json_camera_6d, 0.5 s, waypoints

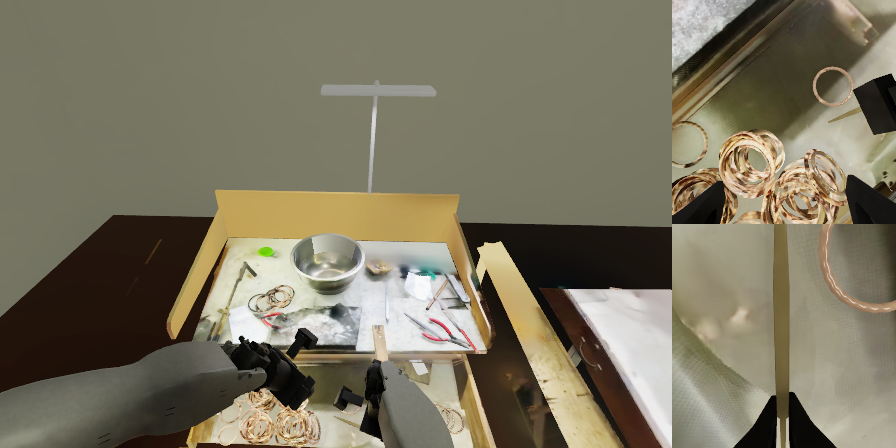R 98 488 778, -1 83 55, 37 -51 78, 7. L -85 353 741, 34 52 78, 73 38 -57, 74. Base. Camera 760, 0 -83 -56
{"right": {"position": [0.098, 0.488, 0.778], "rotation": [-0.930, -0.212, 0.301, 0.368, -0.510, 0.777], "gripper": 0.007}, "left": {"position": [-0.085, 0.353, 0.741], "rotation": [0.589, -0.768, 0.252, 0.732, 0.376, -0.568], "gripper": 0.074}, "base": [0.000, 0.000, 0.000]}

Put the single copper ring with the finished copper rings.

{"right": {"position": [0.119, 0.469, 0.762], "rotation": [-0.957, -0.203, 0.207, 0.285, -0.527, 0.801], "gripper": 0.000}, "left": {"position": [-0.082, 0.353, 0.743], "rotation": [0.594, -0.763, 0.255, 0.728, 0.375, -0.573], "gripper": 0.073}, "base": [0.000, 0.000, 0.001]}
